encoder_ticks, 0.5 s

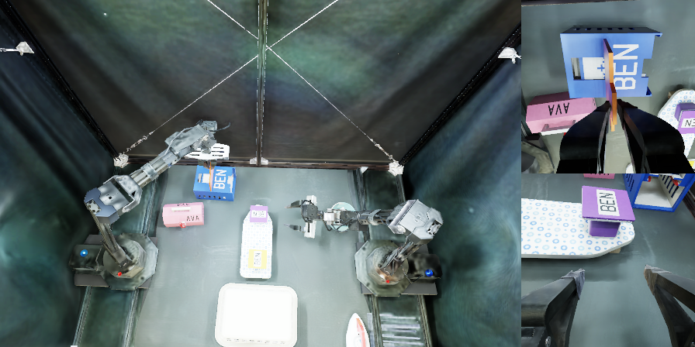R joints -42 6 60 -42 -46 7, 172 -112 76, 14 90 -42, 98 -8 17, 58. L joints 48 14 -11 1 85 -44, 311 177 198, 4 -2 -100, 0 -100 2, 4. Camera -220 6 1255, 43 -1 -90, 2 -100 2
1570,2115,2725,1569,1522,2126,58,2589,2203,1920,2056,3015,1553,4

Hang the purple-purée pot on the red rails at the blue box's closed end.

1554,2233,2674,1542,1384,2165,60,2593,2208,1923,2059,3018,1551,0
